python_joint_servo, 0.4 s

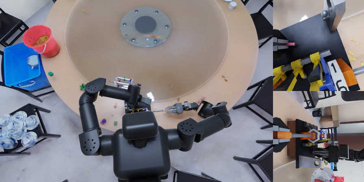R joints -58 -70 129 -78 -53 -67 42, 219 -253 112, -1 97 -25, 100 1 0, 14. L joints -88 15 -112 -113 52 70 -21, 311 5 87, 0 0 -100, -94 34 0, 6. Camera 10 4 1258, 33 -1 -94, -9 -100 -2
right.servo_j([-1.004, -1.215, 2.260, -1.355, -0.922, -1.170, 0.727])
right.gripper.move(0.014)
left.servo_j([-1.541, 0.259, -1.961, -1.978, 0.910, 1.216, -0.373])
left.gripper.move(0.006)

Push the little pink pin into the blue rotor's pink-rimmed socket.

right.gripper.move(0.000)
left.servo_j([-1.564, 0.457, -1.749, -2.189, 1.041, 1.184, -0.292])
left.gripper.move(0.000)
